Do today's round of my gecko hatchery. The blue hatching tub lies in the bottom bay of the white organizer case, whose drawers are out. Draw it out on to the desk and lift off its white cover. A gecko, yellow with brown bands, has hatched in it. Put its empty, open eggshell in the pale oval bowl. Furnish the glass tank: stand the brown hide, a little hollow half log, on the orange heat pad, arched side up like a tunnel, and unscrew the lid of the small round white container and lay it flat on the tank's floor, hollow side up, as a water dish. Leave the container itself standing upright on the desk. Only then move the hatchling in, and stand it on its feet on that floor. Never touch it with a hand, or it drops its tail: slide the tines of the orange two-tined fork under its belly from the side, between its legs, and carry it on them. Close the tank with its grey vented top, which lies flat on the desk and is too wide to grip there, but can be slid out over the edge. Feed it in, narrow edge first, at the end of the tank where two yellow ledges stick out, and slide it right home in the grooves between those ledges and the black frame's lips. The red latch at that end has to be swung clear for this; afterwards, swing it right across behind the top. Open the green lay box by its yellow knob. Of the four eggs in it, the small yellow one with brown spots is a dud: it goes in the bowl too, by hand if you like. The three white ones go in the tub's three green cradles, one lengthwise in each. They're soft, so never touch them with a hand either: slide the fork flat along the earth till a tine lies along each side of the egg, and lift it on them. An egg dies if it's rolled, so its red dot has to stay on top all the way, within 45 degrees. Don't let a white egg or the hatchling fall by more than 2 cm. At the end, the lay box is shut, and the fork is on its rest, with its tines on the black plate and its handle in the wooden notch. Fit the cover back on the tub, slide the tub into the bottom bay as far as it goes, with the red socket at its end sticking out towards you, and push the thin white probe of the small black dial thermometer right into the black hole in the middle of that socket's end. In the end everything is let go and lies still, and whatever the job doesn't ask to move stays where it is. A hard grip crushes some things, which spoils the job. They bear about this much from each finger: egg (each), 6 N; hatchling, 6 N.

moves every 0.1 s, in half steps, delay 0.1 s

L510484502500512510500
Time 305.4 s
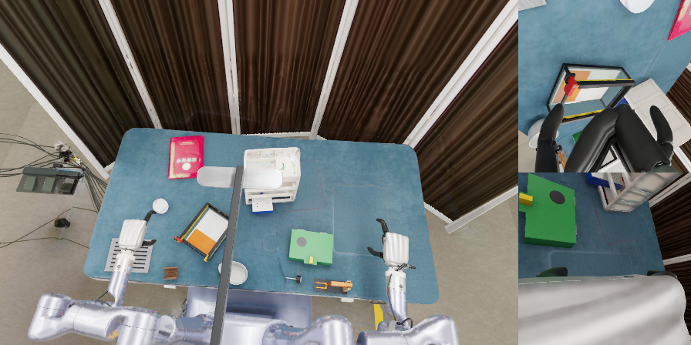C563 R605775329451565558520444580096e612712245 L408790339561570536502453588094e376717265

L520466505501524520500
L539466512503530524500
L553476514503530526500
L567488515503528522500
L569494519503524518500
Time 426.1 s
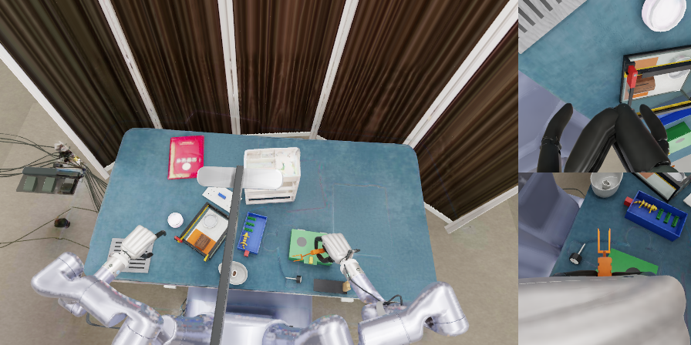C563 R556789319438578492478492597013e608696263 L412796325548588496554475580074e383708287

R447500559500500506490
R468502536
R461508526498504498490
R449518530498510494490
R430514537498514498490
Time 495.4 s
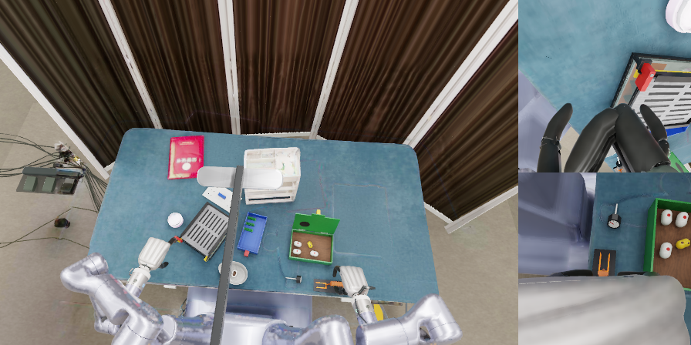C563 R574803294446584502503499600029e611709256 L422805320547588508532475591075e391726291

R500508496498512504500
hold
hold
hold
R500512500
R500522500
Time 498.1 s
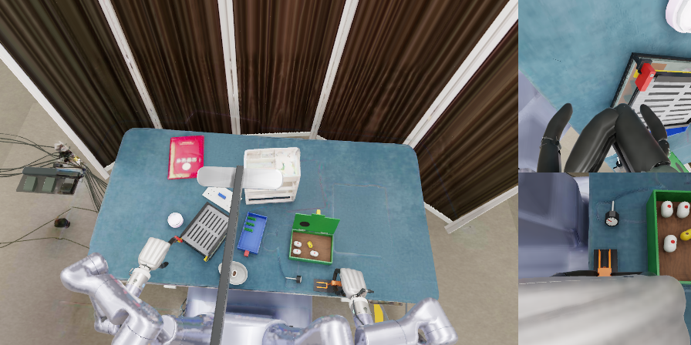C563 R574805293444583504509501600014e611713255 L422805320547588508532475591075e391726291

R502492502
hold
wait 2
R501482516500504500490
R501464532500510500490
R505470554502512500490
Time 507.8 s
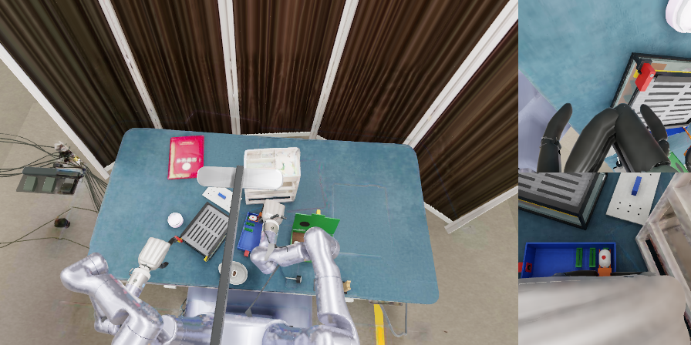C563 R508808359445582514526501597014e550724306 L422805320547588508532475591075e391726291

R492512500
R498512498
R500512500
R502514500
R510508498
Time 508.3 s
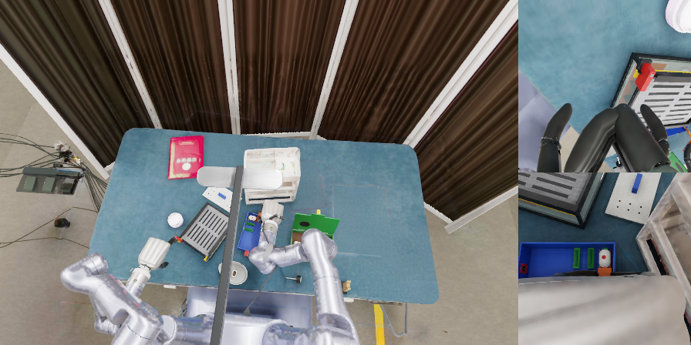C563 R507811359445582514525501597014e549725306 L422805320547588508532475591075e391726291

R518504495
R522500497
R522498497
R522498497
R522498499
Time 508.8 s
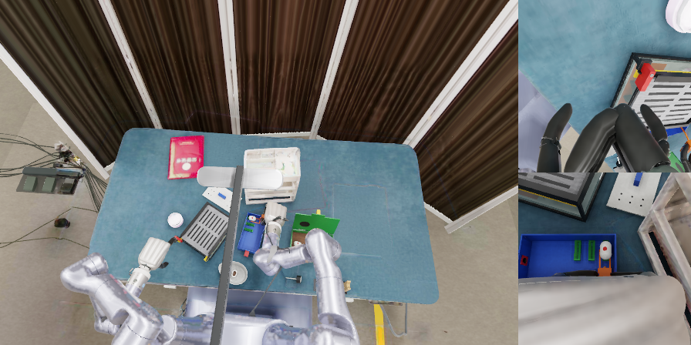C563 R511812357445582513525502597014e552725306 L422805320547588508532475591075e391726291

R524498499
R522498497
R514480499
R504460502
R498440504502506500490
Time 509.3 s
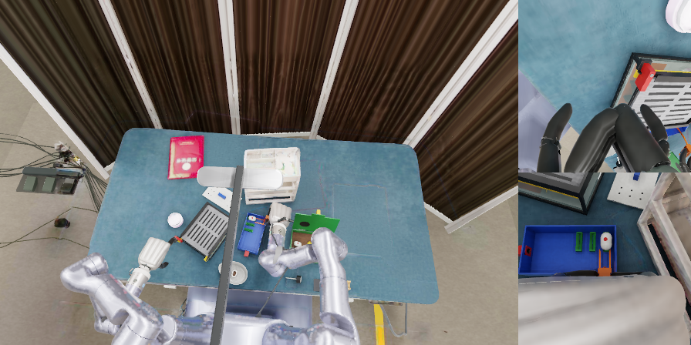C563 R514808357445582513525502597014e555722306 L422805320547588508532475591075e391726291

R498432504502510500490
R518432489502522502490
R537434476500534502490
R548454466500532500490
R552468464502528500490
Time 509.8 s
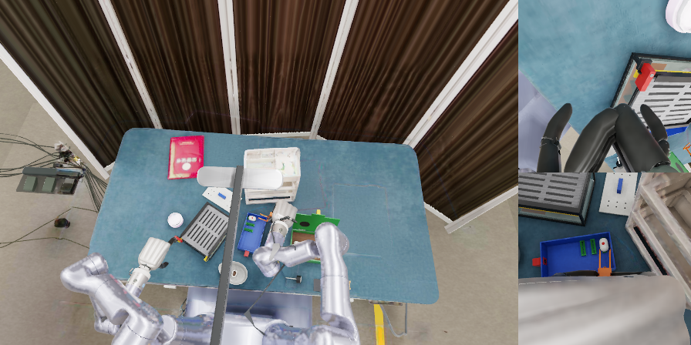C563 R520792352448582525544501590014e556716307 L422805320547588508532475591075e391726291

R554478459498526498490
R556484459498524498490
R558488459500524500490
R560492457500524500490
R535498472500514500490e496488502
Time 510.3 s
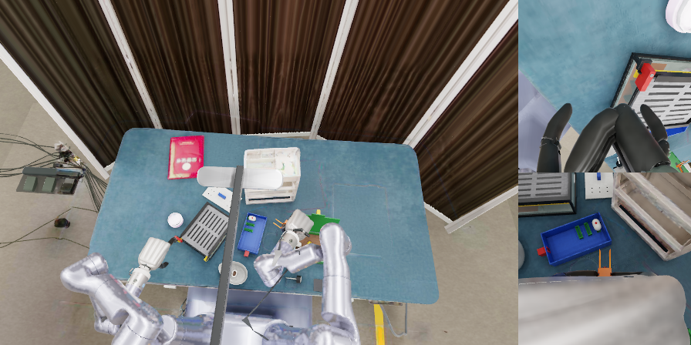C563 R534788341455582535563501578014e558717307 L422805320547588508532475591075e391726291

R537502470500512498490e492482504
R548498464500516498490
R560500457498522498490
R539502472498514498490
R535508470498514498490e494490502
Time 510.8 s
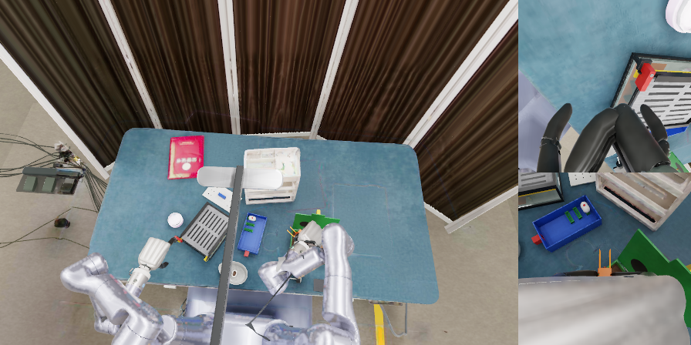C563 R544788333461582541573501569014e559717307 L422805320547588508532475591075e391726291

R548510462500520500490e494492502
R558510455498522498490
R539506474500514498490
R533518474498516498490
R535524472500520500490e490500502
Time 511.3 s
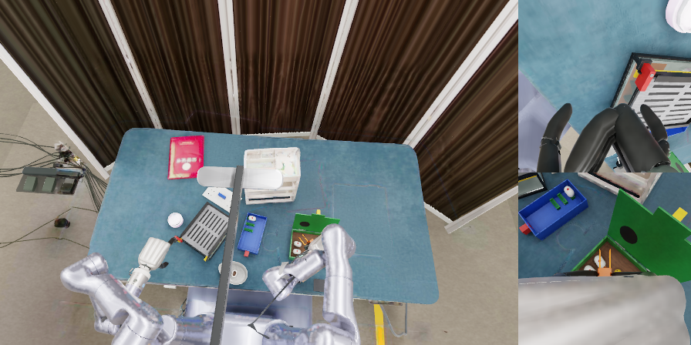C563 R555791325467582547583501555014e560718307 L422805320547588508532475591075e391726291

R537524470498520498490e484492505
R527516479498514498490
R517518487500512500490
R512524489500512500490e480496503
R508522494500510500490e472488505
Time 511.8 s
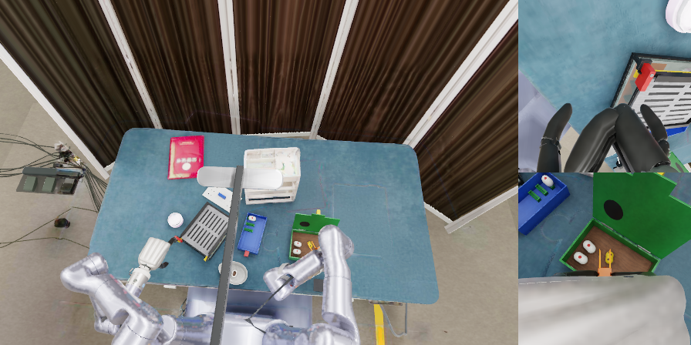C563 R561797320475582552591501542014e558720307 L422805320547588508532475591075e391726291

R504516496498506498490
R504514496500506500490
R504514494500506500490
R506514494500508500490e474486505
R506514494500508500490e470480505
